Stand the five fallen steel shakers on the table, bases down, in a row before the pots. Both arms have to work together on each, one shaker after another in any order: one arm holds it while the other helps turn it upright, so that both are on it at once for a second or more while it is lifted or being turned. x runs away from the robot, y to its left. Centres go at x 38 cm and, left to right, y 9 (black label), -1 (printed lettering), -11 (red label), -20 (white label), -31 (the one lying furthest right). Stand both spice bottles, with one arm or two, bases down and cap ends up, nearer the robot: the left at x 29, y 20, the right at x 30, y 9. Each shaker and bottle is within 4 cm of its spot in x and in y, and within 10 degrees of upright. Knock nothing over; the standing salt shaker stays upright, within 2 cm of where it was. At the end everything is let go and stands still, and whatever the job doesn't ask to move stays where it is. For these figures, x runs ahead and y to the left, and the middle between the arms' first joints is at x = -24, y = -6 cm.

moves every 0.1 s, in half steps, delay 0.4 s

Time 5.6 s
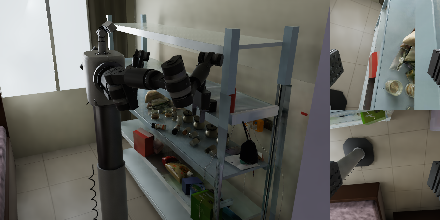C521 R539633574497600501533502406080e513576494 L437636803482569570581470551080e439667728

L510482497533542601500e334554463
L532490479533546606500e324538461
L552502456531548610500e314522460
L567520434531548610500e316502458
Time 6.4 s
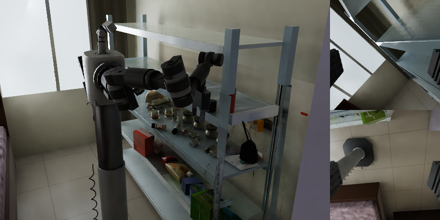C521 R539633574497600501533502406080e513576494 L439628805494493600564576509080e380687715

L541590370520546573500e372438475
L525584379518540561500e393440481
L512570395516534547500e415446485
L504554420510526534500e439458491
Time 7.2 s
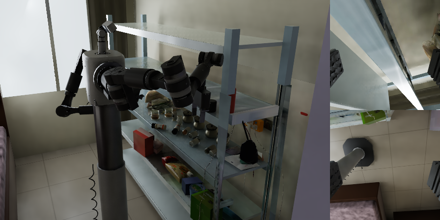C521 R539633574497600501533502406080e513576494 L462654759568494574472590533080e328670704

hold
hold
L509504493500504500500e504504501
L529508481501510498500e515514506
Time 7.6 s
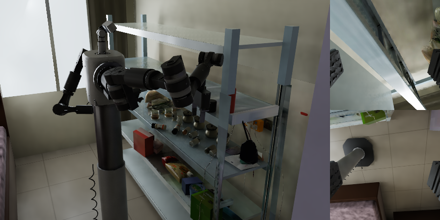C521 R539633574497600501533502406080e513576494 L462657755571497570468588536080e324668703

L557516465499518497500e529526514
L586524446500526496500e546540520
L610528430500534494500e560550526
L627532415500542496500e575556534
L637536400501548496500e587558541
L644538390501552496500e602558547
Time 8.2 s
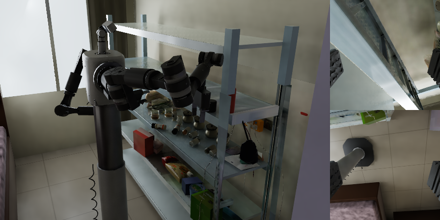C521 R539633574497600501533502406080e513576494 L470660749578497563473588538080e328671705

L648542385502554501500e615556551
L644544383505554504500e628550556
L637546385506556507500e635540561
L630550391507556509500e641530563
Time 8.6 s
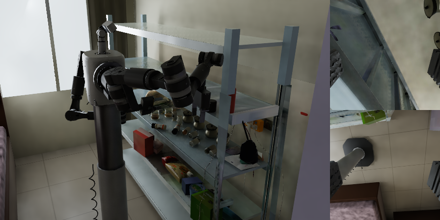C521 R539633574497600501533502406080e513576494 L497668729594495534489589544080e344682712

L618548405506552513500e644518566
L608550425510550517500e644504566
L596544444512546518500e643492564
L585538461511540522500e637480561
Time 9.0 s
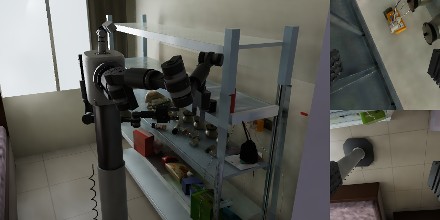C521 R539633574497600501533502406080e513576494 L526680703600499492504588546080e369691723

L572534477512536524500e630470559
L563526493513532522500e620464555
L553518506511526522500e607458550
L543510515509522521500e593458542
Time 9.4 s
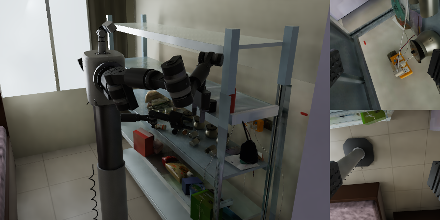C521 R539633574497600501533502406080e513576494 L546691686589515457509587548080e397691736

L535504520510518519500e576460535
L527500519507512514500e560464526
L519496516505508509500e544472520
L511498511504504506500e525482512
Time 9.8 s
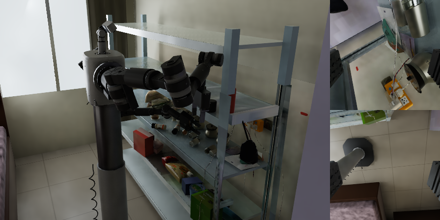C521 R539633574497600501533502406080e513576494 L557698683572533439506585553080e420685746

L506498507e511492504
L502498501
hold
hold
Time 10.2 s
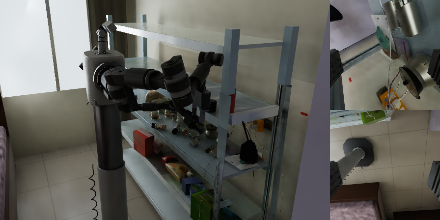C521 R539633574497600501533502406080e513576494 L561699686563542435502583556080e431679751

hold
R508536490498498495500e492506493
R517610468493492486500e476516475
R511660446490484483500e461522463
R494632450492484488500e463518468
R487560473494492498500e483510484
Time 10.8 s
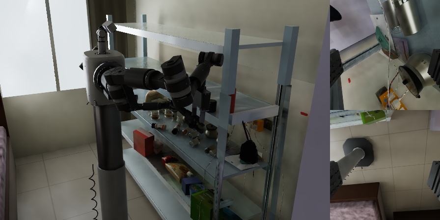C521 R539634574498600501533502406080e512577493 L561698686563543435502582557080e432678752

R495512491
hold
hold
hold
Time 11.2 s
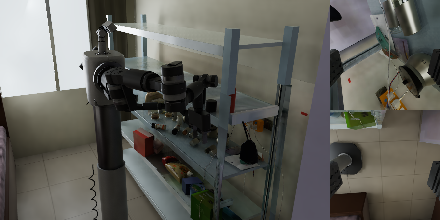C521 R541659566509600496541493409080e507580489 L561698686563543435502582557080e432678752

R503508503499500497500e507498505
R511532511491498494500e531494525
R518564520483492489500e562490555
R521588532476486484500e588488583
R520602542476478480500e602490610
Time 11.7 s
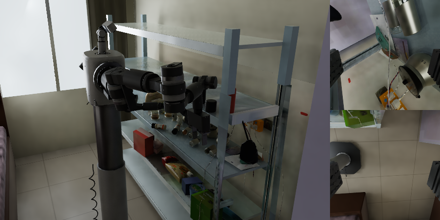C521 R541660566509599496542492410080e508580489 L561698686563543435502582557080e432678752

R514610555479468477500e605496631
R505610562484462476500e599504645
R493604571489458480500e587514654
R481594574493456484500e571520651
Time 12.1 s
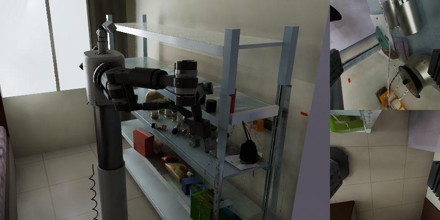C521 R547674570521597484544476414080e520578501 L561698686563543435502582557080e432678752

R474578569498460488500e551522635
R471560555500466494500e534518604
R478536534501478498500e517512565
R488514513500492500500e507504526
